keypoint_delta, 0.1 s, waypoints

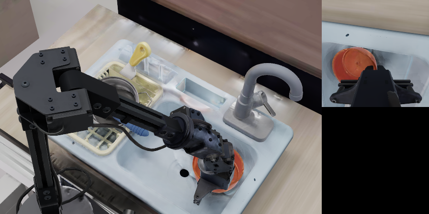R 82 764 404, 7 99 13, -48 15 -87, 7. Camera 794, 0 80 60, 100 0 0

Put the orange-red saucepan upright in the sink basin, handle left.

R501499500508498514491503486
